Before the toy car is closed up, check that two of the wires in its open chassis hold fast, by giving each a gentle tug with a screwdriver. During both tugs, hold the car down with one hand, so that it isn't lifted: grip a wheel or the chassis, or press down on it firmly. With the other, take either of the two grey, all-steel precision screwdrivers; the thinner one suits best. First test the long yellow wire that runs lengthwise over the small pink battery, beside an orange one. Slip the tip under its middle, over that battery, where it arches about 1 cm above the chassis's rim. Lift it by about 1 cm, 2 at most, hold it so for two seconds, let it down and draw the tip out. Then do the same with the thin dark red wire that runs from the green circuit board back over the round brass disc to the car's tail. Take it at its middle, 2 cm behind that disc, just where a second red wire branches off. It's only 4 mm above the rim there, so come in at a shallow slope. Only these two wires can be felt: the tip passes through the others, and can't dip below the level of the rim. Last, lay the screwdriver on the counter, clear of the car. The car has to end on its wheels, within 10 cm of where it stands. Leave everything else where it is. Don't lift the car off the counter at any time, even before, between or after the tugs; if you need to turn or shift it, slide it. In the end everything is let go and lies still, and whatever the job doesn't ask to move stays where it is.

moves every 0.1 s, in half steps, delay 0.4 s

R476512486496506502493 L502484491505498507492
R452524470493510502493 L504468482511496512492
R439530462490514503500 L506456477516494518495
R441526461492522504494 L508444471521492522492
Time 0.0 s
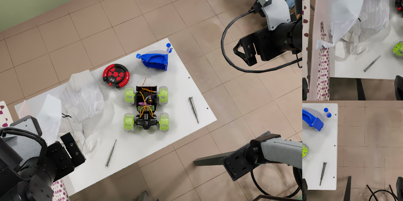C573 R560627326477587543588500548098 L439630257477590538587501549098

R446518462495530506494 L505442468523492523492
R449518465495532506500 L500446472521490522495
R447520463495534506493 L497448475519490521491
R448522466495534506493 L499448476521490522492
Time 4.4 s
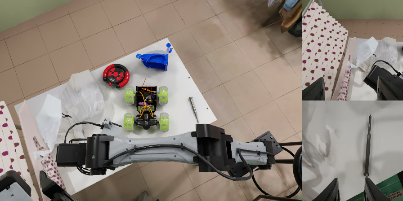C573 R456691260485599507594517471029 L443600241442555560576512563060

R523532493499502482500
R523530493499502482500
R523528493499502482500
R523522493498502483500
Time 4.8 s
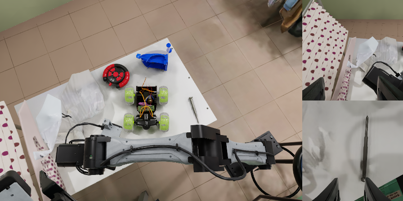C573 R456694260488599507595514471029 L443601241442555560576512564060

R525518494500502484500
R526514493500502484500
R525514494500502484500
R525514494498502486500
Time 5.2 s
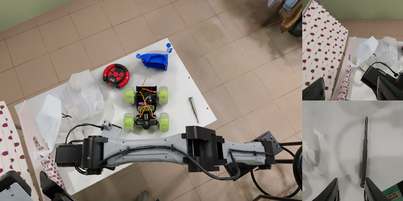C573 R456696260490599507595512471029 L443601241442555559576512564060

R525514494498500486500
R522512495500500487500
R518510496500500490500
R511506496
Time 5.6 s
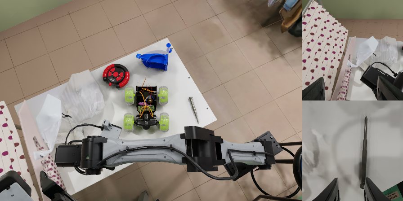C573 R456697260491599507595511471029 L443601241442556559576512564060

R504498498
hold
hold
R497498500
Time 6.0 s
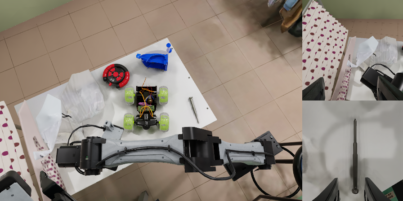C573 R459699259497600506595505470029 L443601241442556559576512564060

R497498500
R496498499
R497498500
R497498500
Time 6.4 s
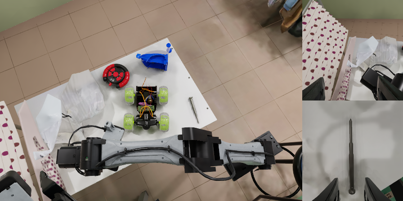C573 R460699259497600506595504470029 L443601241442556559576512564060

R497498500
R497498500
R497498500
R497498500
R497498500
R497498500
R497498500
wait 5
R500504500
R500510500501500496500
R501512498
R503518500501500493500
R506528499500500490500
R507532501500500487500
R512534502501500486500
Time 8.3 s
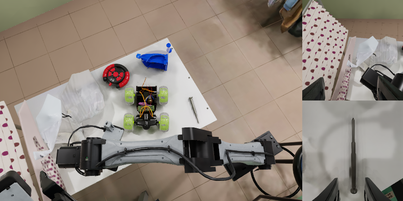C573 R459698259496600506595506470029 L443601241442556559576512564060

R514534501501500486500
R517530501501500486500
R516526500500500487500
R516526500500500487500
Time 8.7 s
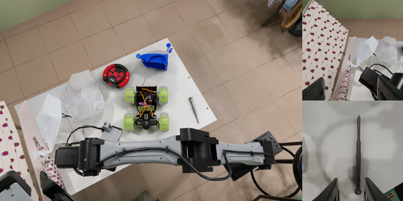C573 R457700259496600506595505470029 L443601241442556559576512564060

R517526501500500487500
R517528501500500487500
R517528501500500487500
R517530501500500487500
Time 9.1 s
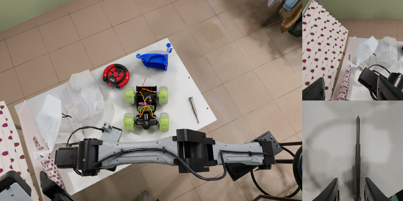C573 R458702259499600506596503470029 L443601241442556559576512564060

R517530501500500487500
R517528501500500487500
R517528501500500487500
R517530501500500487500
